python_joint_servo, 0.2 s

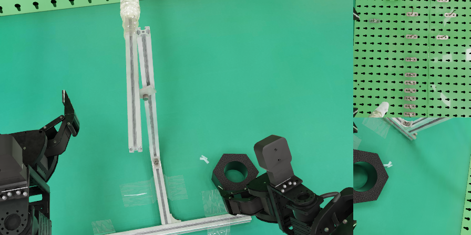R joints -19 -21 40 -77 -36 30 -13, 556 -112 62, 72 27 -64, 35 -94 0, 112. L joints -7 6 -2 -93 7 4 4, 633 250 323, 100 4 8, 3 -100 3, 112. Camera 228 76 847, 53 -8 -85, -16 -99 0
right.servo_j([-0.334, -0.367, 0.702, -1.352, -0.634, 0.515, -0.225])
right.gripper.move(0.112)
left.servo_j([-0.123, 0.109, -0.033, -1.619, 0.117, 0.077, 0.067])
left.gripper.move(0.112)

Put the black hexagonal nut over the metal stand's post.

right.servo_j([-0.353, -0.327, 0.711, -1.264, -0.613, 0.470, -0.216])
